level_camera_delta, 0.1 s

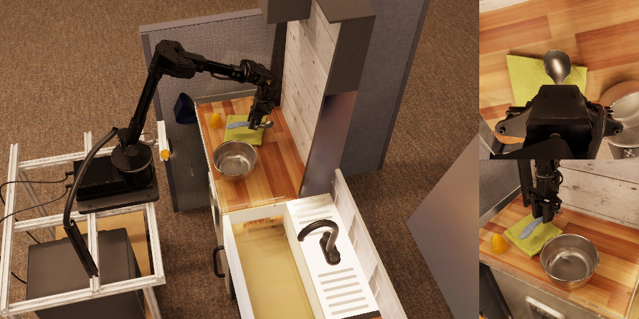R 36 985 943, -19 98 -2, 1 -2 -100, 18. Camera 1038, 0 77 64, 100 0 0

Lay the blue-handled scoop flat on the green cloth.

R494526511501498502482
